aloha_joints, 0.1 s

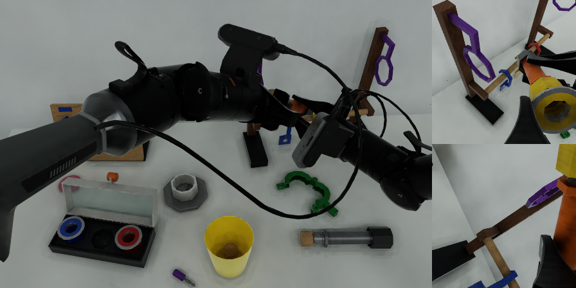R joints 14 122 -59 -27 -59 -41, 501 -96 164, 82 58 -2, 35 -47 81, 22. L joints -34 110 -89 -23 20 21, 443 -42 224, 60 -55 -58, -65 -76 5, 45. Camera 10 33 579, 70 2 -71, -1 -100 -4
[-0.600, 1.915, -1.558, -0.409, 0.353, 0.375, 0.45, 0.242, 2.134, -1.028, -0.479, -1.027, -0.722, 0.22]

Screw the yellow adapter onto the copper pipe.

[-0.613, 1.922, -1.559, -0.339, 0.342, 0.856, 0.00, 0.245, 2.133, -1.028, -0.487, -1.031, -0.722, 0.00]
